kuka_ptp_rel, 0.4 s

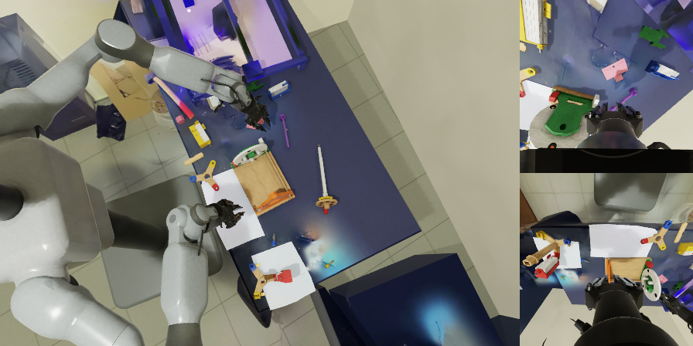R joints 29 38 -81 123 -46 10 -66, 467 -129 174, 49 5 -87, -11 99 -1, 18. L joints -20 -56 79 -63 123 -29 -25, 671 156 81, 34 -29 -89, 84 53 15, 28. Camera 461 -308 1344, 9 23 -97, 93 -36 0

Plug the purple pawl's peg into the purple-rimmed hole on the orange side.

R: GRIP(17.5)
L: PTP_REL {A1 6.14, A2 4.75, A3 -4.06, A4 -3.13, A5 -8.54, A6 7.48, A7 14.14}
L: GRIP(27.8)
